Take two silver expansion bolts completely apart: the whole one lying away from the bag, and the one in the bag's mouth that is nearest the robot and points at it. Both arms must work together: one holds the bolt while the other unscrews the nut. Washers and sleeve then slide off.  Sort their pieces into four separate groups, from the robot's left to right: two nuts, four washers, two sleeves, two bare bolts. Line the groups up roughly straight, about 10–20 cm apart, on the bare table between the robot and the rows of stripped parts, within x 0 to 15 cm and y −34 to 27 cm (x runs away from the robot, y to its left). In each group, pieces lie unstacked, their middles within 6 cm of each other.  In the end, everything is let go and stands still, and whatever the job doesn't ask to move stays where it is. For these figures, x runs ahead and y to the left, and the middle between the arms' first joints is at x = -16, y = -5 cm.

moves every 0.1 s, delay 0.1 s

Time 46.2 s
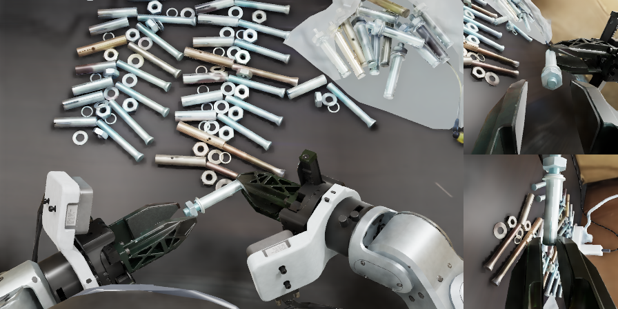C572 R503671301426549547478418552010e556650237 L491669293584516552549435442031e425647234

R496499498 L503498498561511534500
R497499499 L502500498561511535500
R498499499 L503500498561511535500
L503500498561511536500
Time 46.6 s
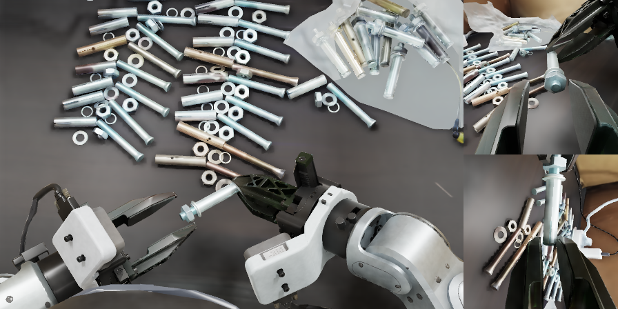C572 R502671301425549545477417551010e556650237 L491669294584515553552510415029e425648234

L503500497561512536500
L503500496560512536500
L501501497560512536500
L501500498560511535500
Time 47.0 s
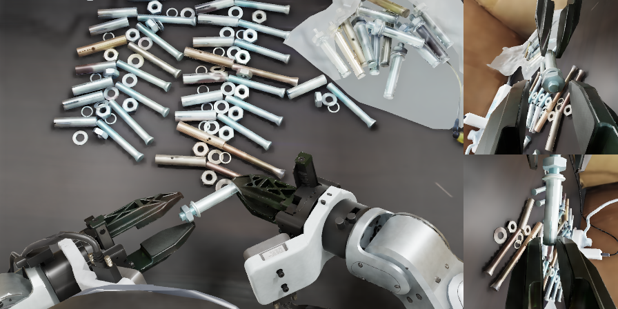C572 R502671301425549545477417551010e556650237 L491669294584515553522579443029e425647236

L501499498561511535500
L502497499562511535500
L501498500562511536500
L501498499548509528491
